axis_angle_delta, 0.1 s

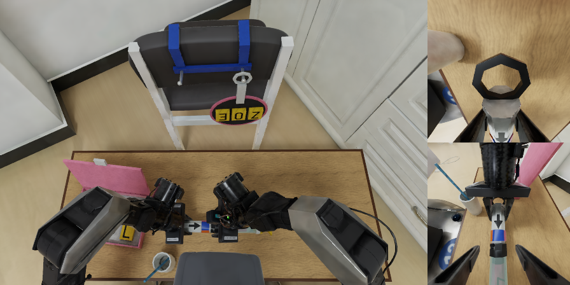R 283 16 439, -2 49 -87, 100 3 -1, 55. L 284 94 382, 0 -44 -90, 100 1 0, 32. Camera 160 -1 1276, 41 3 -91, 2 -100 -2

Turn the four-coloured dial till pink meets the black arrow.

right position: 0.0 0.9 -0.7; rotation: -0.04 0.04 -1.00 0.5; gripper: 5.6
left position: 0.0 0.0 0.0; gripper: 1.8
